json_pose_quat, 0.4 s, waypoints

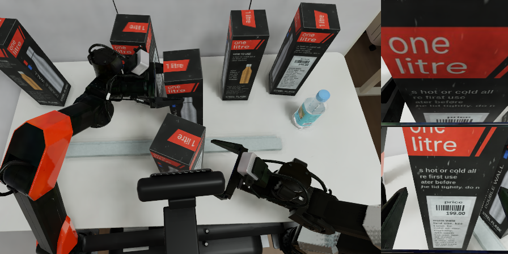R 161 -63 227, 41 91 -4, 91 -41 0, 94. L 364 1 236, 5 -100 -8, -100 -5 4, 89. Camera -2 -32 790, 41 1 -91, -2 -100 -2
{"right": {"position": [0.161, -0.063, 0.227], "rotation": [0.373, -0.607, -0.392, -0.582], "gripper": 0.094}, "left": {"position": [0.364, 0.001, 0.236], "rotation": [0.478, 0.542, -0.496, 0.482], "gripper": 0.089}}

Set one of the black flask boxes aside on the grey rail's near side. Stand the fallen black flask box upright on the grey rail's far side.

{"right": {"position": [0.161, -0.063, 0.228]}, "left": {"position": [0.360, -0.002, 0.245], "rotation": [0.482, 0.523, -0.503, 0.491], "gripper": 0.074}}
